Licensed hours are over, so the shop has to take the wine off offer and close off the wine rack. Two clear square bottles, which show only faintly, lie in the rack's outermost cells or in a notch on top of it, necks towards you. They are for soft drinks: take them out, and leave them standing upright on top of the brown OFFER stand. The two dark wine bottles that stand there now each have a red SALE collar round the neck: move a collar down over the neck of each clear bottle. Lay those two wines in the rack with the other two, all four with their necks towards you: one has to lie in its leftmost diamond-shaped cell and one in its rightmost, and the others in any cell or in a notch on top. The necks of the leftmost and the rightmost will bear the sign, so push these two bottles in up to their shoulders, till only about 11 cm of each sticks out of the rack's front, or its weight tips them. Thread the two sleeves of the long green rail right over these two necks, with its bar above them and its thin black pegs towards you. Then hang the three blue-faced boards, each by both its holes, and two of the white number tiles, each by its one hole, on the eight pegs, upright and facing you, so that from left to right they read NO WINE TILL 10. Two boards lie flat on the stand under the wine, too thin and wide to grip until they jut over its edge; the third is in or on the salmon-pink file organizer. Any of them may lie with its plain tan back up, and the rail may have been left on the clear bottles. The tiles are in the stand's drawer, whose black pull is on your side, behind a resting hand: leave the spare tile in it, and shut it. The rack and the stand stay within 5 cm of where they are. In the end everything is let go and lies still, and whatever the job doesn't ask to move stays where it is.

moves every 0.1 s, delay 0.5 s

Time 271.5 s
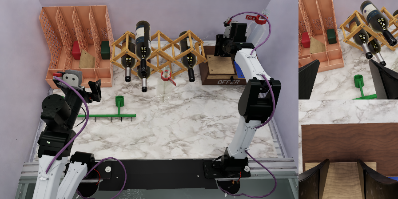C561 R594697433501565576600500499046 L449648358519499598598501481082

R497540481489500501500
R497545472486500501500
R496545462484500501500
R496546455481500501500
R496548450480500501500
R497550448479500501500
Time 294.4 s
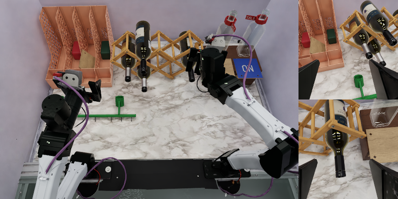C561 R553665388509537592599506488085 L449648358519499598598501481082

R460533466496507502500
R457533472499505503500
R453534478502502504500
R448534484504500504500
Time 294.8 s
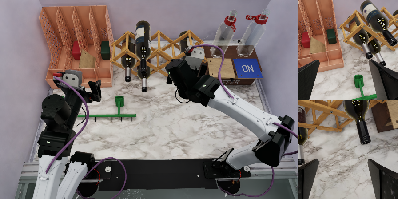C561 R534674374513550585598507481081 L449648358519499598598501481082

R444534489506498505500
R440532493508497506500
R437531496509496506495
R435530497509495505495
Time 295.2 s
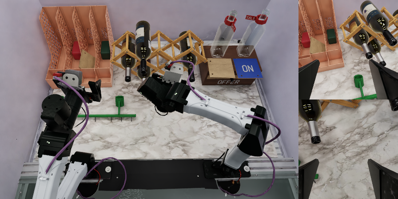C561 R513687363510555583597512480081 L449648358519499598598501481082

R437531500508494501495
R441531502507493497500
R452530506505492489500
R462528510504492481500
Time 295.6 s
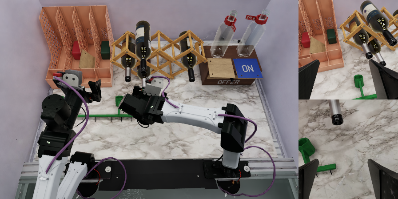C561 R495698360503554584597518485080 L449648358519499598598501481082

R477522509503493478500
R489518507502494477500
R506513502501495478500
R513508500501497481500
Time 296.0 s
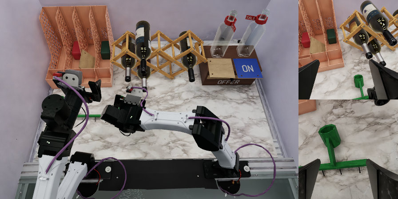C561 R474711360494551586597523493075 L449648358519499598598501481082

R517504499501498484500
R516503499501499486500
R515504499501499487500
R515504499501500488500
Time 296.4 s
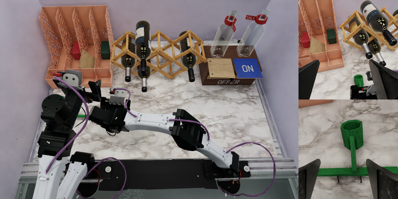C561 R462717363493550586599515499075 L449648358519499598598501481082

R515505499501500488500
R515505499501500489500
R515505499502500489500
R515505499502500489500
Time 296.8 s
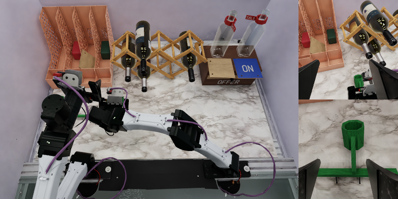C561 R462717363494551586599511501075 L449648358519499598598501481082

R515504499502500489500
R515505499502500489500
R515505499502500489500
R515504499502500489500
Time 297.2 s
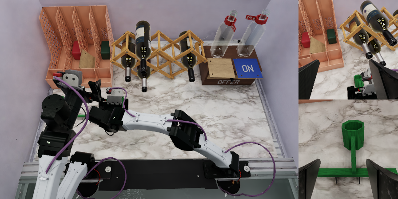C561 R462717363494551586599510501075 L449648358519499598598501481082

R515505499502500489500
R515504499502500489500
R515504499502500489500
R515505499502500489500
R515504499502500489500
R515504499502500489500
R515504499502500490500
R515504499502500490500
R515505499502500490500
R515505499502500490500
R515505498502500490500
R515505499502500490500
R515505499502500490500
R515505499502500490500
R515505499502500490500
R515505499502500490500
R514504498501500490500
R512503498501500492500
R508501498500500495500
R506500498500500496500
R505500498500500497500
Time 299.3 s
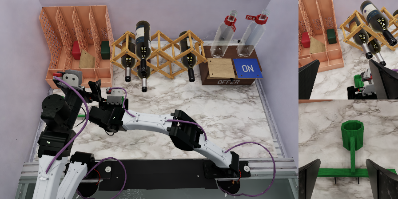C561 R463717364495550586600507501075 L449648358519499598598501481082

R505500498
R504500498
R504500498
R507503501499500496500
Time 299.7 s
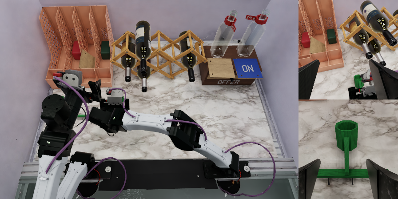C561 R465718364498550587600503501075 L449648358519499598598501481082

R509506505499500495500
R506511513499500496500
R503515521498500498500
R497512527499500501500
R494509532500500503500
R492509530499499504500
R489506525499498505500
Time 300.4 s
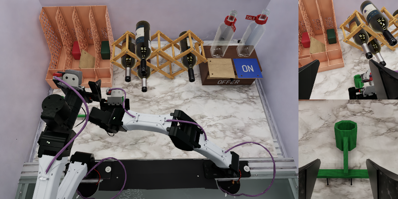C561 R466718364498550587600501502075 L449648358519499598598501481082

R487504520499497505500
R487504518499498505500
R489503514498498504500
R490502511498498504500
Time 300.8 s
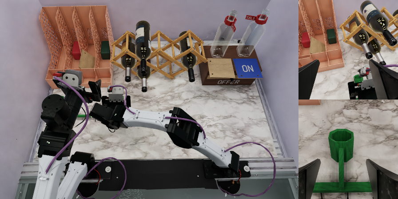C561 R467722372501549587600498500075 L449648358519499598598501481082

R492500507498498504500
R492498505498498504500
R495503503498499503500
R499507502498499501500
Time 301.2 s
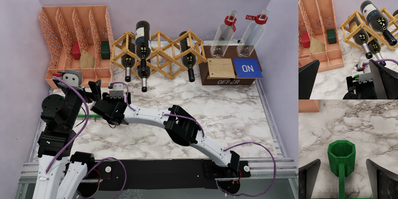C561 R466724377500548588600499501075 L449648358519499598598501481082

R499507502498499501460
R499507502498499501460
R500507502498499501460
R500507502498500501460
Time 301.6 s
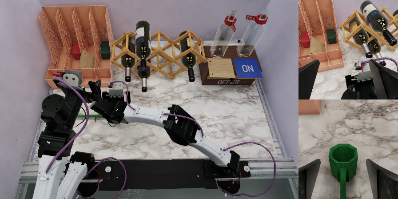C561 R466724377499548588600499501075 L449648358519499598598501481082

R500507501498500501460
R500507501498500501460
R500507501
R500507501
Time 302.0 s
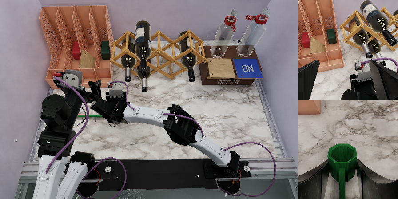C561 R466724377499548588600499501041 L449648358519499598598501481082

R500507501
R500507501
R500507501
R500506501
R500506501
R500506501
R500506501
R500506501
R500506501
R500506501
R500506501
R500506501
R496494503498500504490
R492483506498500507490
R493454505499500511490
R494426503501501514490
R498438487499503510490
R499451471497504508490
R508454448492508511490
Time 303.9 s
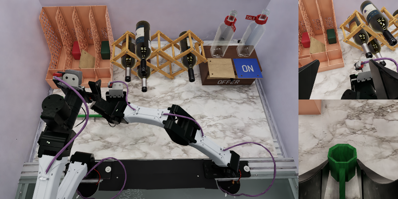C561 R465724378499549587600500502041 L449648358519499598598501481082

R516455428488512514490
R525444420487516516490
R534432423487520518490
R543429440486520518490
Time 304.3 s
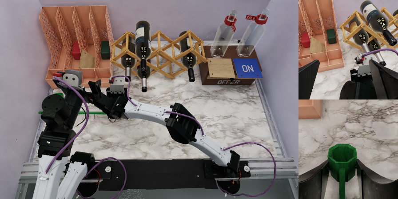C561 R466720379499553585600503499041 L449648358519499598598501481082

R551435456484520517490
R554447472480515515490
R553455482477511514490
R549462494473506515490
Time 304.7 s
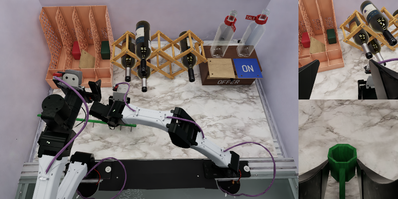C561 R471719358505566575599507487041 L449648358519499598598501481082

R545465500471502516490
R540465504470495519490
R535465506470489522490
R530459505476481529490 L505500497500501504500
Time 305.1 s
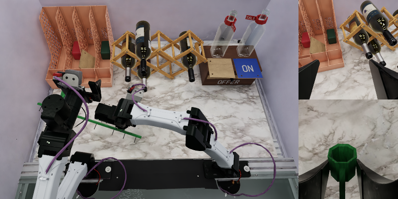C561 R485708347508580560594514469041 L449648358519499598598501481082

R526453503482475535490 L509501494500501508500
R523447498492472539490 L519502486501503519500
R517440497500470542490 L523503480502502529500
R510444495507473538490 L523503475504500538493
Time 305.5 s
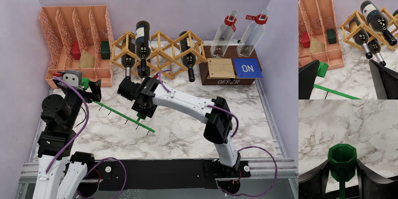C561 R501704353502595531589513456041 L449648358519499598598501481082

R504450494510475533490 L517502475505496543493
R498463493510480523490 L509502478507491546490
R495472492509485516490 L505503482508488549495
R493477492508488511490 L504504484508488550492
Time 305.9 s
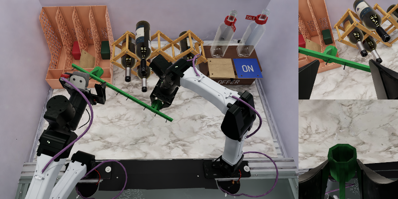C561 R515698357472596510587529460041 L459650354529501596595511471082

R495478493507491508490 L504502483509489549495
R496477494508493507490 L504499484509491548491
R496477495508494507490 L506499484509493548494
R496477495507495507490 L508498486509495548491
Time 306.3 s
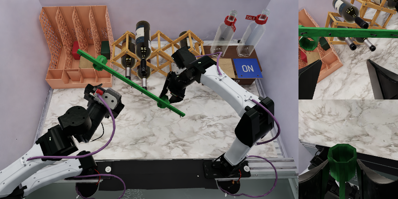C561 R518691358451587506583549473041 L475651343540509591576552462071

R496477495507495507490 L508499487509497549495
R496477494507495506490 L506499491509498548492
R496477495507495506490 L503495494509498547495
R496477495507495506490 L499490501509498547491
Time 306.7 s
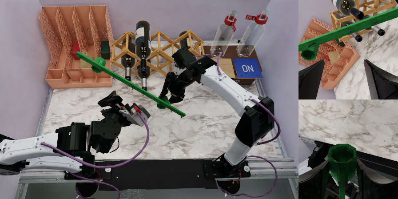C561 R518691357450586505583550475041 L482652337534518592551579466062

R496477495507495506490 L499487506509498547494
R496477495507495506490 L496485510510499547492
R496477495507495506490 L495482513510499548495
R496478495507496506490 L493482515510499542494
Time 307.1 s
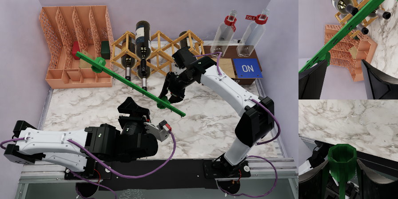C561 R518691357449586505583550475041 L492654333526527593508595471053

R496482496505497505490 L493482514509499537500
R496488498503498504490 L492484510508499528500
R497496500 L492484507507499520500
R497499501 L492485505507499514500
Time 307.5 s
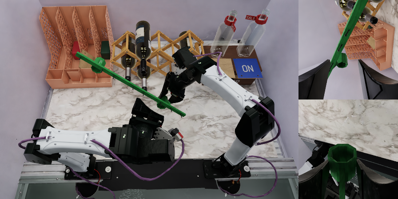C561 R518690357448585506583551477041 L496653333516531594470592475044

R497499501 L491487505506498511500
R497499501 L491487504506498509500
R496499501 L491488504506498507500
R496499501 L492488504506498507500
